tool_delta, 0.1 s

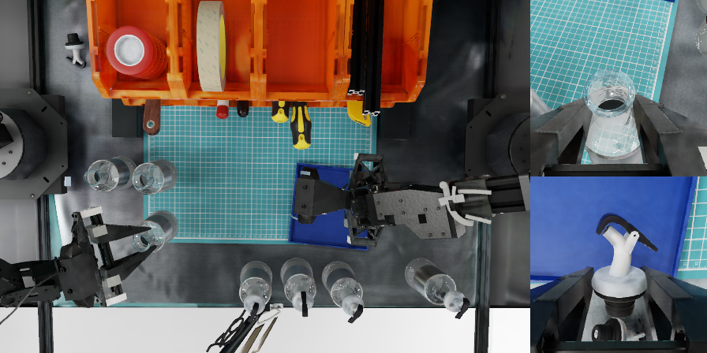R 174 810 -89, 5 100 -4, 8 4 100, 31. L -194 728 -152, 81 54 21, 24 3 -97, 25. Camera 866, 0 100 -7, 100 0 0

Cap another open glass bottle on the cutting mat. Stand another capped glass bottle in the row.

R514491483506517496488 L522504497499501499488
